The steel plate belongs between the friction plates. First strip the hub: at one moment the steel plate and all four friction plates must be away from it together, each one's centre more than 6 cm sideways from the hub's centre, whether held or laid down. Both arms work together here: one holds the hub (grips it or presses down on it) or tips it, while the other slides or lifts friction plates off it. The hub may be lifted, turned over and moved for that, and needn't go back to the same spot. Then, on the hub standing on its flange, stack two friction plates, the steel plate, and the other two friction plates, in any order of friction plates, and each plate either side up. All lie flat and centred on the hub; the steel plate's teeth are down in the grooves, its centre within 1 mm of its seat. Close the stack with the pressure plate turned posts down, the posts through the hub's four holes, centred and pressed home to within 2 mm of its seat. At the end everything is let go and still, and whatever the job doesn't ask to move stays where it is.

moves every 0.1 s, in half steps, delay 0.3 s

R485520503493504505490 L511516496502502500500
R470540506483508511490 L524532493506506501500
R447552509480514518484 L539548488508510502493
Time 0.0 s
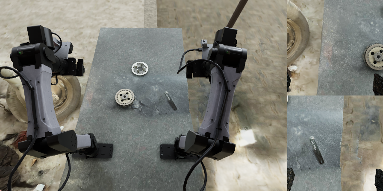C562 R562638348502589546600498498094 L428637350500588548600500500094

R432552512480518524489 L550542486516514501493
R432544510484520525494 L547534492520512502500
R435540508486524526489 L546538498520512500495
R434540510484526525489 L547542502518512500495
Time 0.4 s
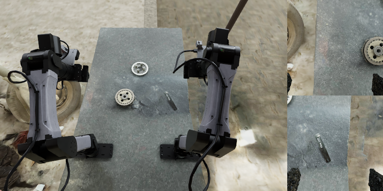C562 R556643349497591541600504497078 L432646348503590544600499495090

R432542510484524525494 L545542501517510498500
R430544510482524527489 L547540502519510498500
R429544507482524529489 L547540502519510498500
R429540507482524527494 L547538502519512498500
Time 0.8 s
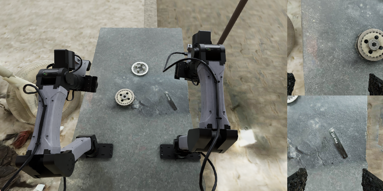C562 R546650350491594533598514488065 L440656344507588546599499486084

R427542507482524527489 L547540502519510498493
R425544506482524529489 L549542502519510496493
R429542505482522527494 L547538502517510496500
R423544506480524528489 L545532510520508494500
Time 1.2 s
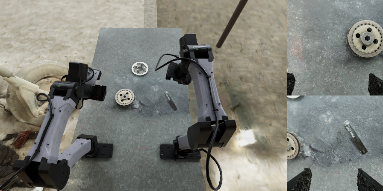C562 R536656351483595525595523478052 L448667341512587548597499477082

R417546507479524530489 L546528516522506492500
R425540504480522526494 L539520517522504492500
R425542506480522528489 L538518514520504494500
R421542507479522530489 L537518510516504493500
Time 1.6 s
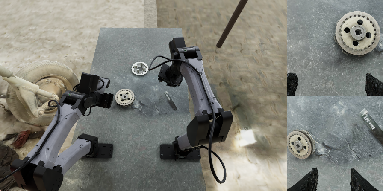C562 R527662351476595520590530468040 L455677339516586548595500470078

R427540505480520526494 L533516507514504493500
R421542503478520528489 L530526502507504495500
R419542505477522530489 L530534502502506498500
R428538503480520526494 L528534502500508498500
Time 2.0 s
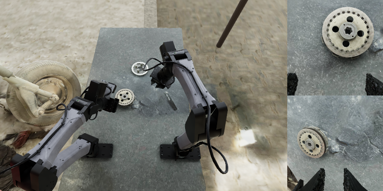C562 R514670352465593513582537456024 L462685337520584550593500464078

R424540502480520528493 L523534505500506500500
R417540505479522530493 L521530507500504500500
R425536504480520526500 L521522509
R427536509482518527496 L514522509500502500500
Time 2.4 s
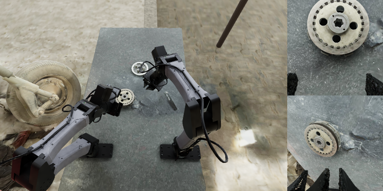C562 R504677352456589508573541445012 L465693336521586547591500459078

R433530514486518526500 L512520511498500500500
R437528515489518524500 L512520511498500502500
R455518511492512517500 L510512508
R462518506493508513500 L507506506
